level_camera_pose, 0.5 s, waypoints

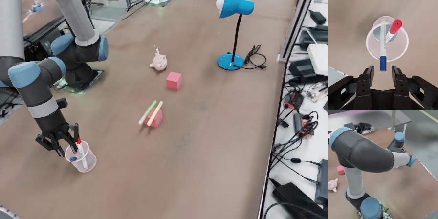R -395 609 370, 11 94 -33, 95 0 30, 33. Camera 762, -8 76 65, 99 11 0
R401652343511594467595500530033

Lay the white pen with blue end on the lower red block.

R402659340511593465596500529000
